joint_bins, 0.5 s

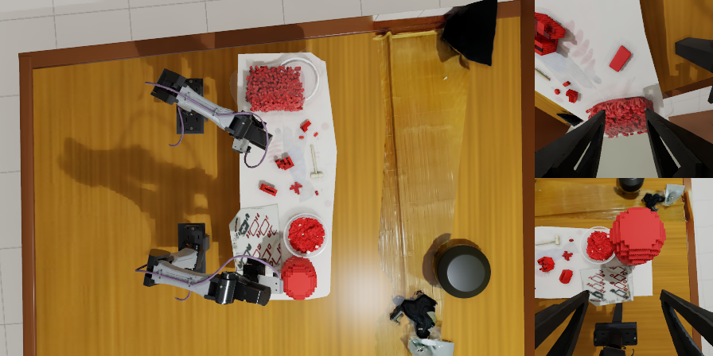R joints -13 75 90 -78 -5 -10, 281 -322 293, 46 -1 -89, -2 -100 0, 90. L joints -29 83 61 -65 -12 84, 236 185 125, 15 16 -98, -92 39 -8, 51. Camera 351 1 1996, -4 0 -100, 100 -1 -4

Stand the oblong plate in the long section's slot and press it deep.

128 128 128 128 128 128 255 103 116 89 175 112 175 141
